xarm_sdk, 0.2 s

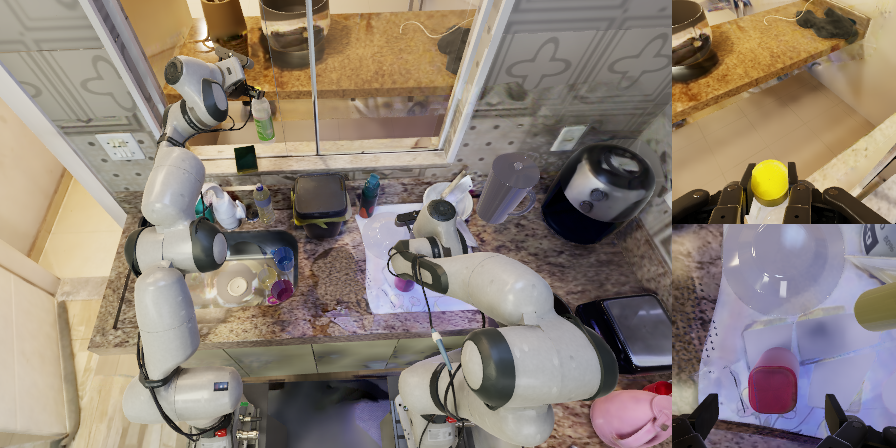R 398 -306 372, 14 2 -99, 15 -99 1, 89. L 892 172 662, 61 -43 -67, -58 -82 0, 30. Camera -153 -37 1456, 54 -2 -84, -6 -100 -1
right.set_servo_cartesian([397.5, -306.0, 371.9, 179.6, -8.3, 8.9])
right.set_gripper_position(849)
left.set_servo_cartesian([891.8, 171.6, 662.2, 179.6, -48.3, -34.9])
left.set_gripper_position(283)

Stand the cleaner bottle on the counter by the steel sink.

right.set_servo_cartesian([410.9, -316.9, 407.5, 177.4, -12.8, 9.8])
right.set_gripper_position(850)
left.set_servo_cartesian([850.8, 183.4, 677.9, 180.0, -48.2, -37.3])
left.set_gripper_position(0)
